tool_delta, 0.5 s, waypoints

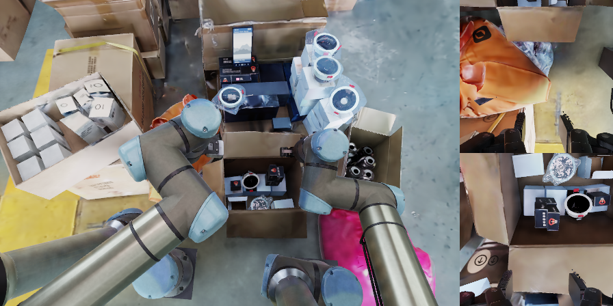R 231 793 341, 1 94 34, -100 1 0, 61. L -141 702 266, -29 96 5, 5 7 -100, 38. Camera 1268, 1 92 40, 100 -1 0

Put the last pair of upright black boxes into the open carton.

done
